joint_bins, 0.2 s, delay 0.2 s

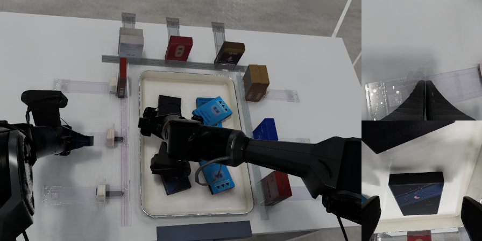R joints 62 127 -88 -43 50 -84, 330 53 44, 55 -6 -83, 15 99 3, 78. L joints 9 100 -30 -94 24 104, 309 266 17, 45 -31 -84, -16 -95 27, 0. Camera -8 199 719, 45 -23 -87, -9 -97 21

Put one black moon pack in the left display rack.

128 128 128 128 128 128 196 129 128 129 124 129 132 0
